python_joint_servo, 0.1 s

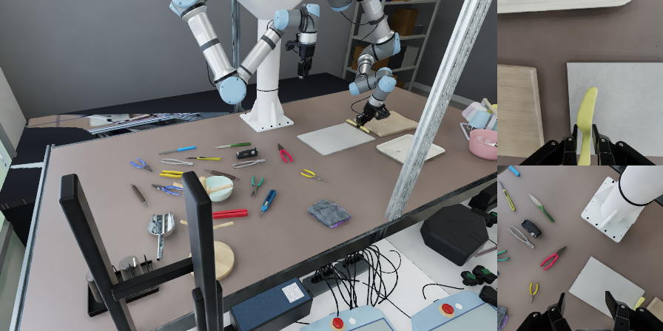R joints 27 -26 114 -138 107 -144, 328 7 356, 0 1 -100, -57 82 0, 70. L joints -46 -105 -97 -87 -136 -45, 404 400 54, -34 0 -94, 1 -100 0, 27. Camera 1445 -870 789, -74 38 -56, 45 89 0
right.servo_j([0.464, -0.451, 1.996, -2.415, 1.866, -2.517])
right.gripper.move(0.070)
left.servo_j([-0.809, -1.839, -1.696, -1.510, -2.369, -0.778])
left.gripper.move(0.027)

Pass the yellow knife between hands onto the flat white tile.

right.servo_j([0.504, -0.491, 1.865, -2.257, 1.892, -2.537])
left.gripper.move(0.000)
